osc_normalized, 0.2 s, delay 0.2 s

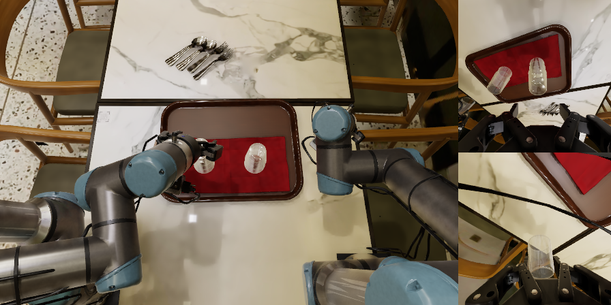R 435 -345 119, 39 -42 -82, 73 68 0, 55. L 343 74 214, 55 -17 -82, 27 96 -1, 87. Camera 25 -6 978, 35 0 -94, 0 -100 0

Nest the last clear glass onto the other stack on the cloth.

[0.004, 0.128, 0.049, 0.021, 0.037, 0.172, 0.66, 0.000, -0.002, 0.002, 0.000, 0.000, 0.000, -1.00]
